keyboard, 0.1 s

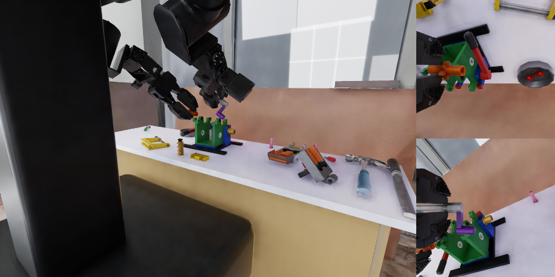R 36 48 709, 21 50 84, -66 71 -25, 13. L -59 96 753, 64 67 38, 44 -73 53, 16. Camera 231, 0 25 97, 100 0 0

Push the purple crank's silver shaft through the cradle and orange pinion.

R> x13 L> d9 f7 s7 i1 l1 x16
